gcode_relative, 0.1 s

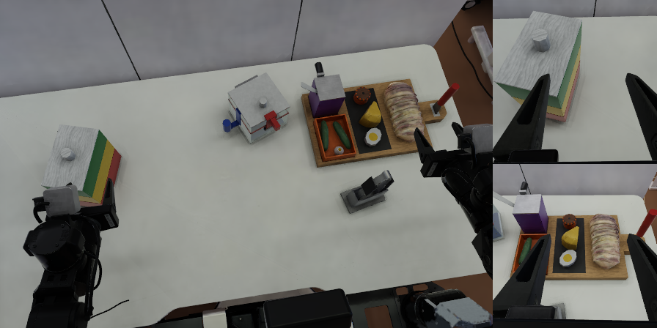R 312 -321 249, 94 0 -33, 0 -100 0, 69. L 310 318 214, 92 -1 -40, -1 -100 0, 69. Camera 71 65 922, 32 -5 -95, -15 -99 0

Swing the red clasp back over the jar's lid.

T1 G91 G1 X0.0 Y0.0 Z0.0 A0.0 B0.0 C0.0 S69.6
T2 G91 G1 X0.1 Y0.2 Z3.1 A-0.3 B-0.1 C0.0 S69.7
